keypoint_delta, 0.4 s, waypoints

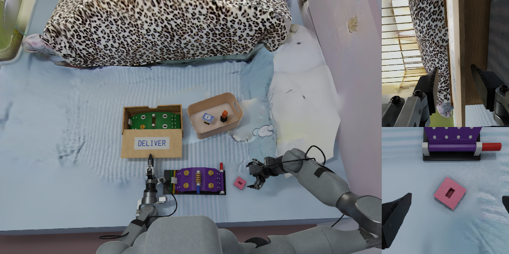R 263 1281 296, -46 89 1, 2 0 100, 100. L -225 1334 415, -5 0 100, 0 100 0, 37. Camera 1418, -1 91 40, 100 1 0

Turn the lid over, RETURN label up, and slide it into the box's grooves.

R500500500500500500500500500 L500500515500504499500495499
